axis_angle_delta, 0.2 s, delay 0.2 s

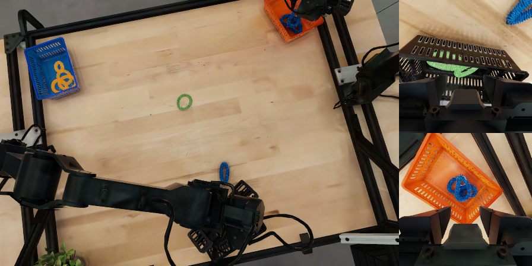R 233 -340 93, 0 -1 -100, -57 -82 1, 45. L -263 -38 43, -42 -27 -87, 53 -85 1, 56. Camera -130 9 714, 15 -2 -99, -20 -98 -1

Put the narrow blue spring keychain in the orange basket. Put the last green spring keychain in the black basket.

right position: -5.9 1.1 -0.7; rotation: 0.24 0.43 0.87 2.9
left position: 2.8 0.6 3.6; rotation: 0.17 -0.03 0.99 6.1; gripper: 5.7
